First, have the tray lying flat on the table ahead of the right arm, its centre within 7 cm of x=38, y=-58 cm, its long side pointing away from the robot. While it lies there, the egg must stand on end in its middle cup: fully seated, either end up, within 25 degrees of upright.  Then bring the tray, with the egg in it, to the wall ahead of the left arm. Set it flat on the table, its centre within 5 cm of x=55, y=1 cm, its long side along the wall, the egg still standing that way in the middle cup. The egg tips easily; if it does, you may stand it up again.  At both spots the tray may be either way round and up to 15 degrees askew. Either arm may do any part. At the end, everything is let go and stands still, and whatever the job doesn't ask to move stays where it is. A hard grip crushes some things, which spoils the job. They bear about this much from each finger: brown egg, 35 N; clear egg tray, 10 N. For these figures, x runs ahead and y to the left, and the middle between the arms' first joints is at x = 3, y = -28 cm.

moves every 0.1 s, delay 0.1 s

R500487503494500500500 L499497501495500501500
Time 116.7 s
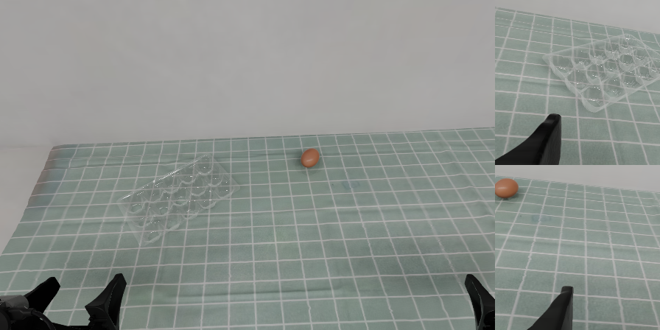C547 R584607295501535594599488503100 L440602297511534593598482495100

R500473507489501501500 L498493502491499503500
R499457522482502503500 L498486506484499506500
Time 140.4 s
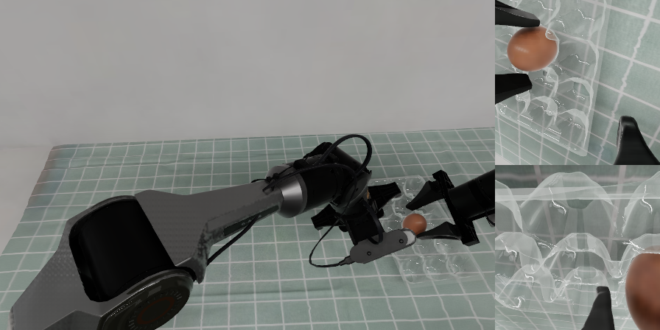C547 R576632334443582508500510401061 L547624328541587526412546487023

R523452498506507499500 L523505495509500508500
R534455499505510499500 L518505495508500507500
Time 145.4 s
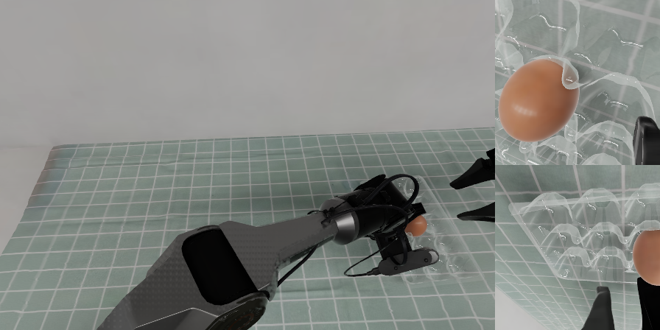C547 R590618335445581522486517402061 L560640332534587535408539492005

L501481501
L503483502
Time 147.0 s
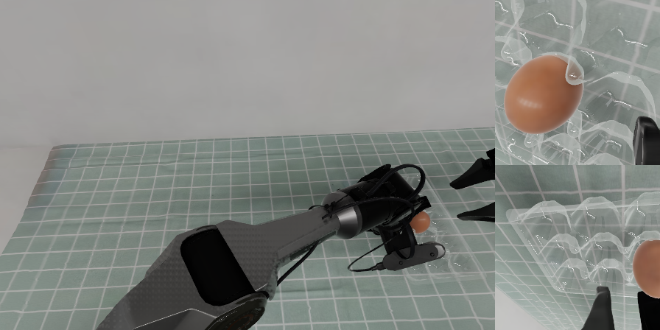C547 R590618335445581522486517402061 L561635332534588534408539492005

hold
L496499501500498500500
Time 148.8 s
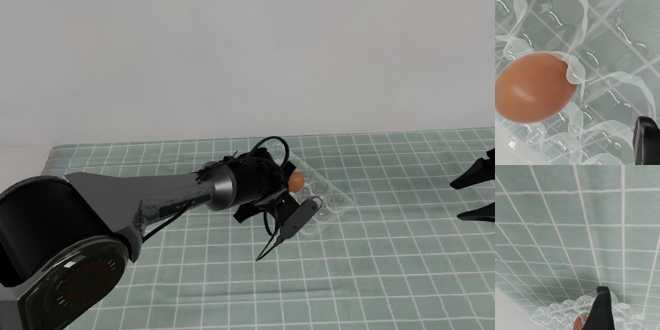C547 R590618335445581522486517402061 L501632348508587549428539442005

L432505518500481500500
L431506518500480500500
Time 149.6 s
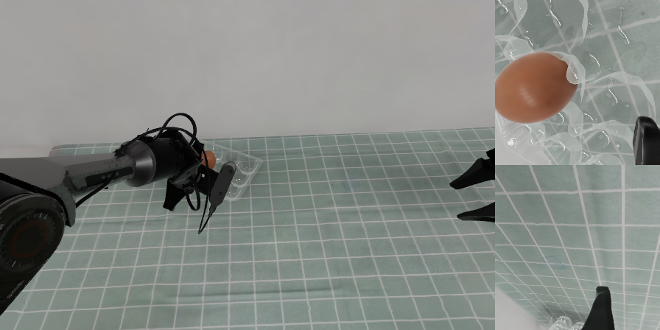C547 R590618335445581522486517402061 L459632360486586548462540417005

L456512508498476501500
L466513505498478501500
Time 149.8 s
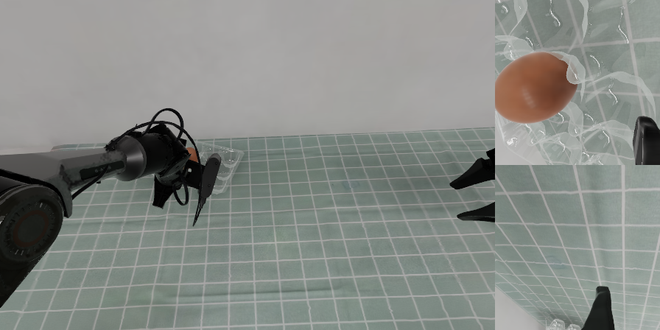C547 R590618335445581522486517402061 L451633362480586547473541413005

L472512504498480501500
L478512502498483500500
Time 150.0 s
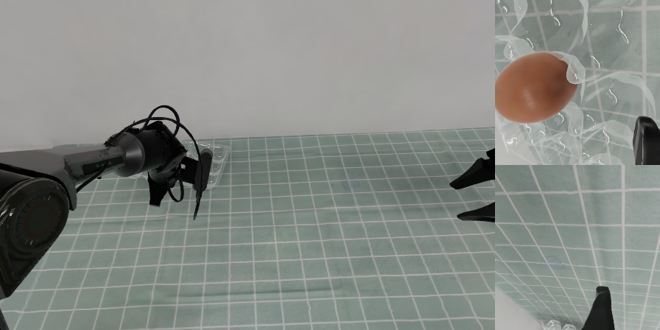C547 R590618335445581522486517402061 L446634363474586544484541410005

L482511501498486500500
L484514500498490501500
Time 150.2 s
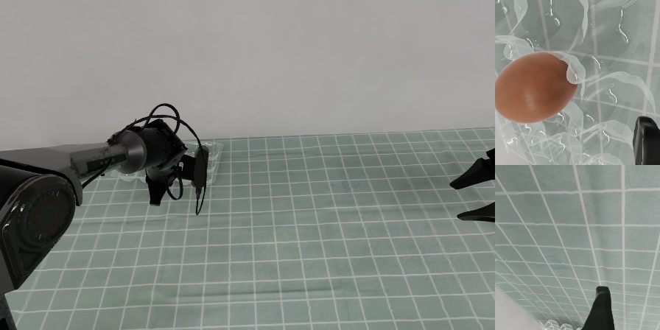C547 R590618335445581522486517402061 L444635364471586542491541409005

L485518499498494501500
L488517498498497501500
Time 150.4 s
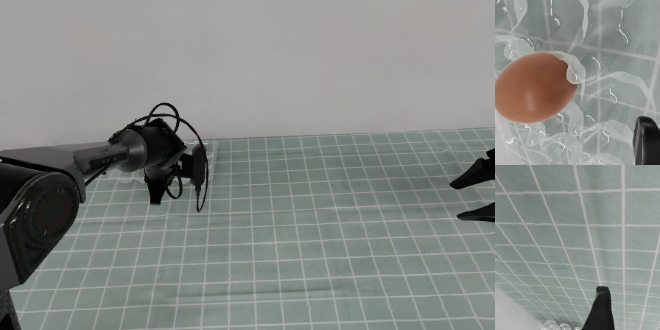C547 R590618335445581522486517402061 L443636365469586540495541409005

L491515498
L493514497
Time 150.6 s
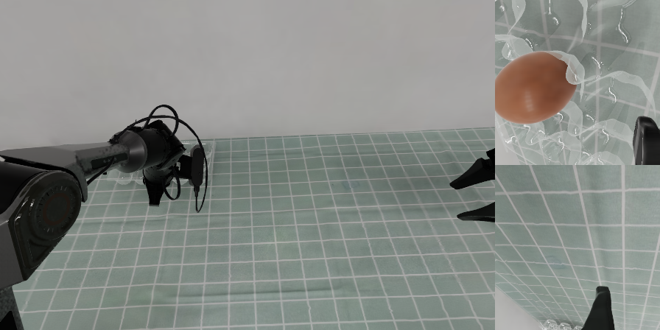C547 R590618335445581522486517402061 L442637365468586540496541409005

L494514496
L494513495
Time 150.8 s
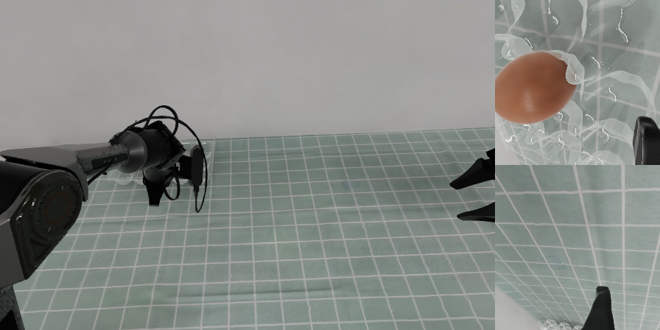C547 R590618335445581522486517402061 L441637365468586540496541409005

L495513495
L495513495
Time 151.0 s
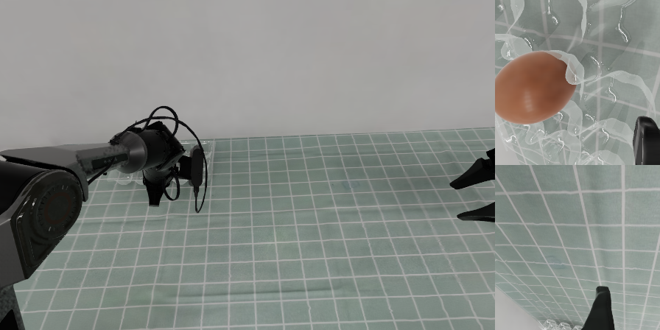C547 R590618335445581522486517402061 L441637365468586540496541409005

L494513495
L495511496498499500509
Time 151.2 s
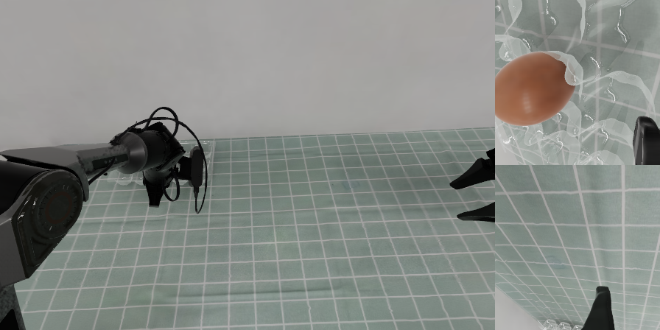C547 R590618335445581522486517402061 L441638365468586540496541409005

L496507496498499500509
L498503498499499500515
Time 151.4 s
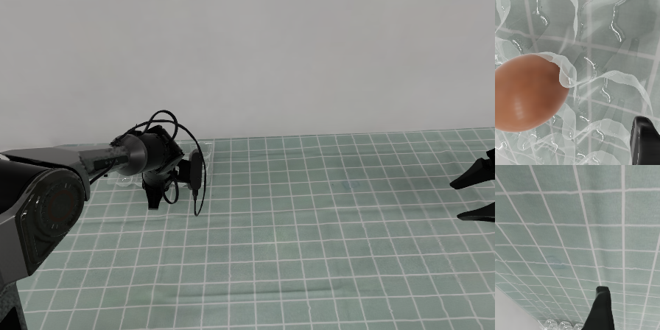C547 R590618335445581522486517402061 L440640364468586539497540408010

L501500500500500500511
L504492496500500500506
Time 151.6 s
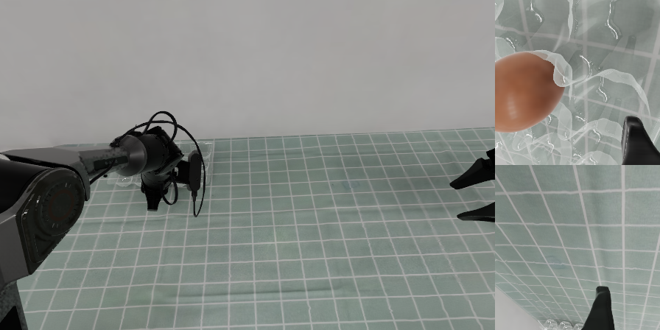C547 R590618335445581522486517402061 L440641364468587538497539408020

L507484493
L511471487
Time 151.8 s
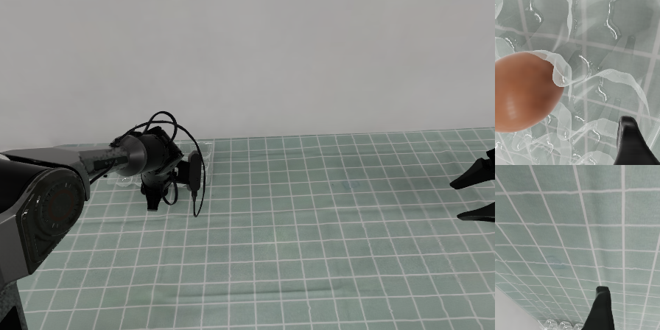C547 R590618335445581522486517402061 L440640364468587538497539408023

L517460482
L518459481
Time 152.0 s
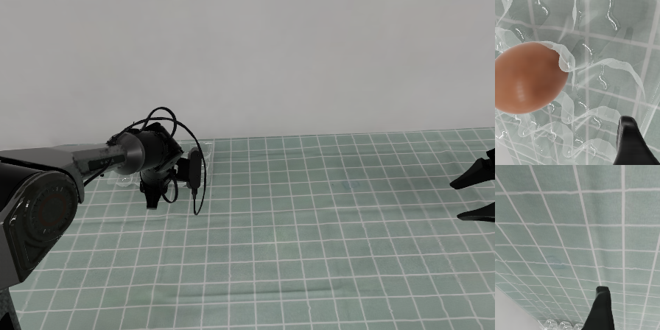C547 R590618335445581522486517402061 L441635362467586539498540408023

L517463482
L511476487
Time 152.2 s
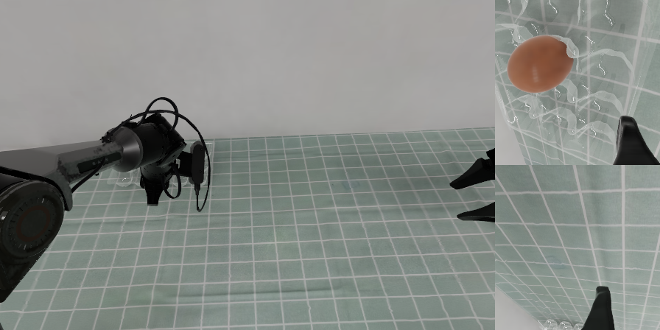C547 R590618335445581522486517402061 L444629360467586539497540409023

L507486493
L505492498
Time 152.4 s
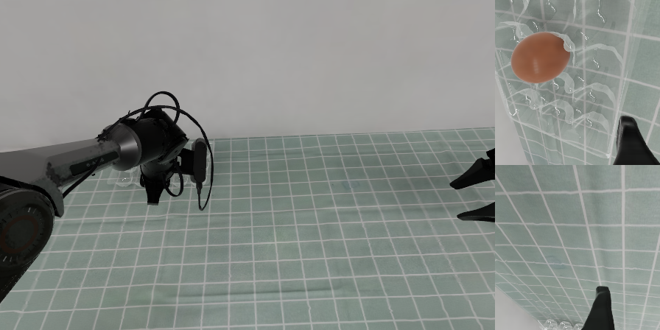C547 R590618335445581522486517402061 L445626358467586538498540408023

L504494499
L505494500
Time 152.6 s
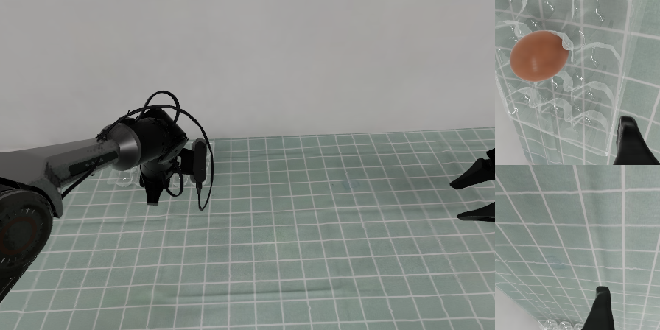C547 R590618335445581522486517402061 L445626357467586538497539408023

L505494500
L504494500
L502496500
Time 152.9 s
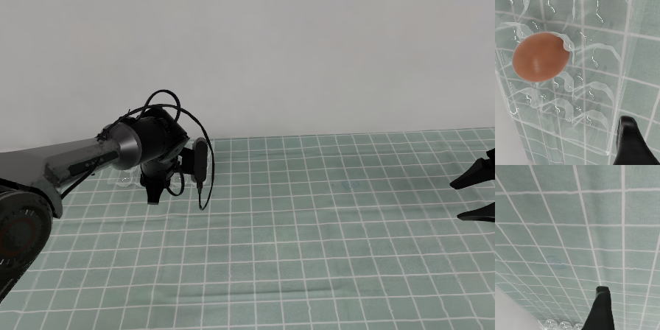C547 R590618335445581522486517402061 L446625357467586538497539408023

L501498500
hold
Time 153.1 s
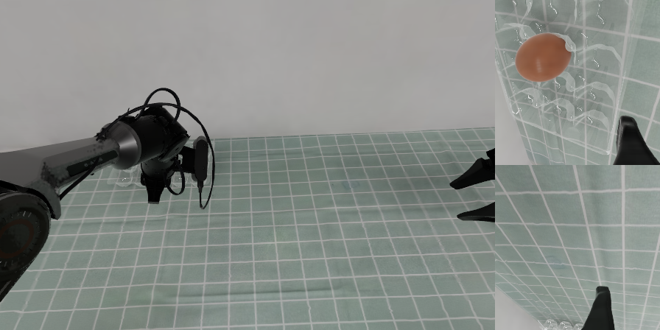C547 R590618335445581522486517402061 L446624357468586538497540408023

hold
hold
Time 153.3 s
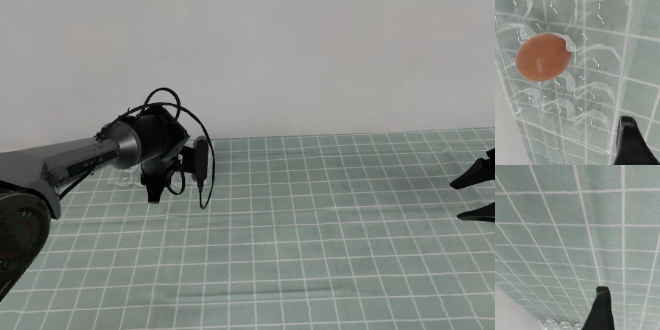C547 R590618335445581522486517402061 L446624357468586538497540408023

hold
hold
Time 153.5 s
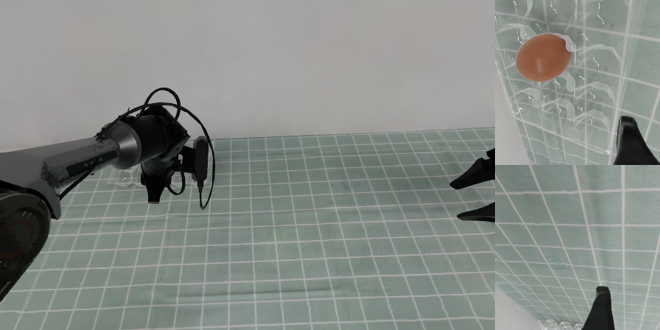C547 R590618335445581522486517402061 L446624357468586538497540408023

hold
hold
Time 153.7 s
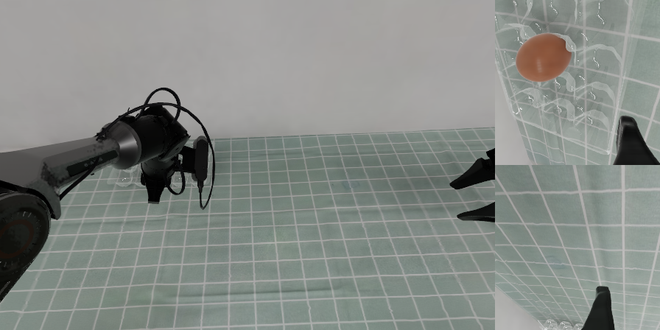C547 R590618335445581522486517402061 L446624357468586538497540408023

hold
hold
